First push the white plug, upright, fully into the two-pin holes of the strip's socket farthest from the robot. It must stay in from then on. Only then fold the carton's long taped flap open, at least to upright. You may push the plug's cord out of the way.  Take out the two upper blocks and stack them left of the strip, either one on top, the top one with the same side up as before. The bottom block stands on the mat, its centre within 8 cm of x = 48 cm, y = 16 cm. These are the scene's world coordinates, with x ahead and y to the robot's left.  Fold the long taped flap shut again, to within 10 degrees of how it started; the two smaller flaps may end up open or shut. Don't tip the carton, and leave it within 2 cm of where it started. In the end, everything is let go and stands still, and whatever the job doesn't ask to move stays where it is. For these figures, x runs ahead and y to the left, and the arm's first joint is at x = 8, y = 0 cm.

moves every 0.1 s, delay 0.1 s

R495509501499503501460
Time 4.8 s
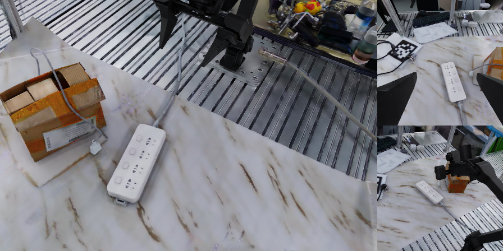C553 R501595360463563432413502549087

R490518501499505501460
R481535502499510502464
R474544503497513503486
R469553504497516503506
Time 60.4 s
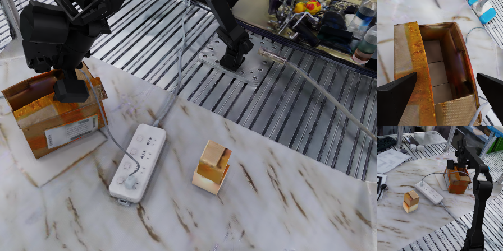C553 R428633374445584503461472588087

hold
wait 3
R503493502501500499500
R506485504
R514476509497496498500
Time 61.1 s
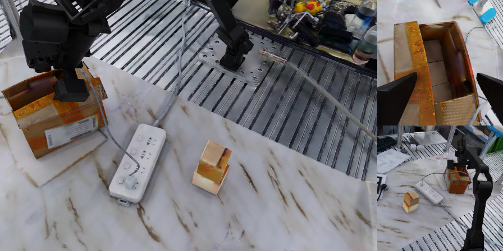C553 R429631375446584503461472587087

R521471511493492498500
R525474513491490497500
R527478512490489497500
R521483510491491498500
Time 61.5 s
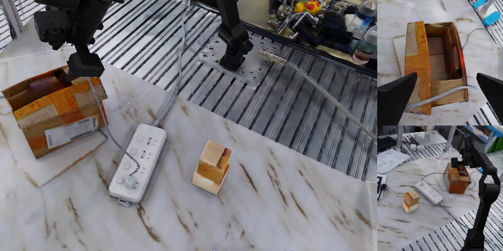C553 R437622379449586490451481585087

R515488507493493499500
R506494503497497500500
R502498501
hold
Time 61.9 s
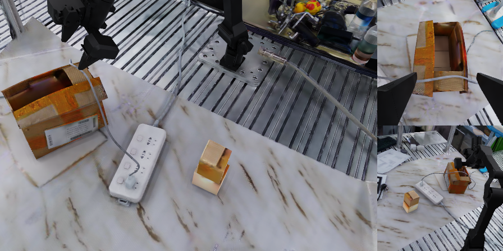C553 R442617381452585479444489582087

hold
hold
hold
hold
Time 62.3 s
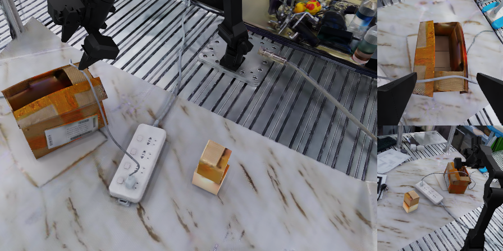C553 R442617381452585479444489582087

hold
hold
hold
hold
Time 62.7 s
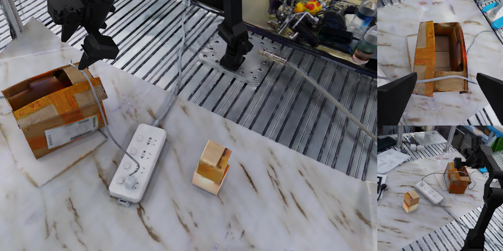C553 R442617381452585479444489582087

hold
hold
hold
hold
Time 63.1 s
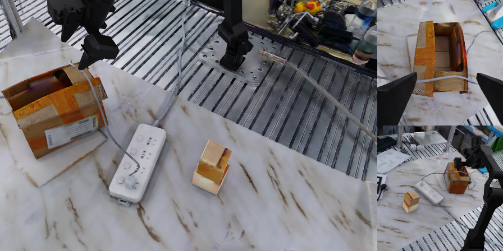C553 R442617381452585479444489582087

done
